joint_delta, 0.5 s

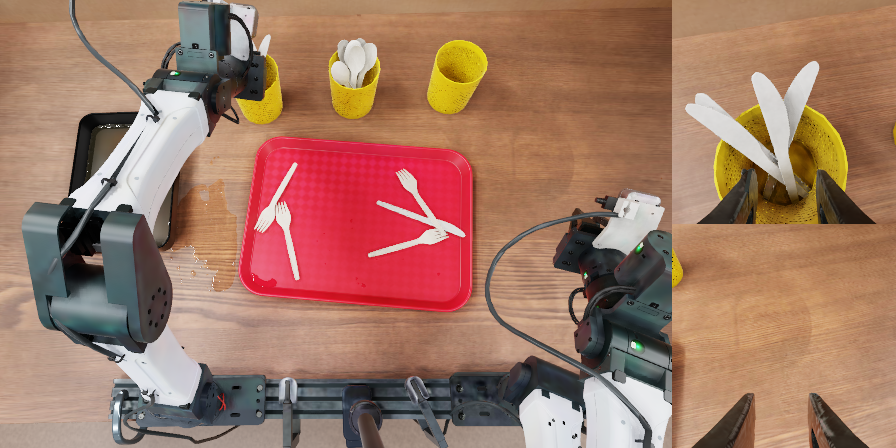R joints -23 37 24 -19 -6 -5, 246 -335 163, 81 -24 -54, -28 -96 0, 26. L joints -8 110 85 -20 0 2, 524 173 158, 69 -11 -71, -16 -99 -1, 31. Camera 55 30 790, 29 0 -96, -2 -100 -1

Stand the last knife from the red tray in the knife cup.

R420500482538526525499 L454483596294592630504
